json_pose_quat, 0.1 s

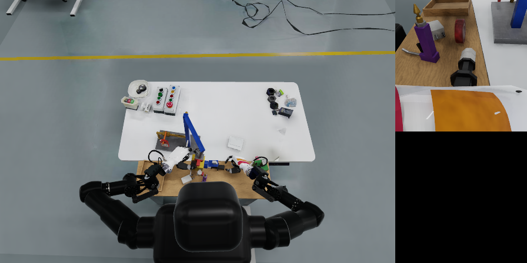R 349 -145 49, -3 89 -46, 100 0 -7, 32, tips -71 110 181, -80 171 201, -69 120 144, -87 119 134, -108 124 126. L 326 30 199, -19 -87 -46, 98 -20 -3, 64, tips -1 128 174, 1 212 182, 17 144 132, 32 153 122, 53 161 116. Camera -15 8 1237, 44 1 -90, 1 -100 -1
{"right": {"position": [0.349, -0.145, 0.049], "rotation": [0.387, -0.616, -0.592, -0.347], "gripper": 0.032, "thumb": [-0.071, 0.110, 0.181], "index": [-0.080, 0.171, 0.201], "middle": [-0.069, 0.120, 0.144], "ring": [-0.087, 0.119, 0.134], "little": [-0.108, 0.124, 0.126]}, "left": {"position": [0.326, 0.030, 0.199], "rotation": [0.319, 0.658, 0.544, -0.411], "gripper": 0.064, "thumb": [-0.001, 0.128, 0.174], "index": [0.001, 0.212, 0.182], "middle": [0.017, 0.144, 0.132], "ring": [0.032, 0.153, 0.122], "little": [0.053, 0.161, 0.116]}}

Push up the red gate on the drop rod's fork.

{"right": {"position": [0.347, -0.144, 0.049], "rotation": [0.390, -0.616, -0.590, -0.347], "gripper": 0.038}, "left": {"position": [0.326, 0.030, 0.198], "gripper": 0.049}}
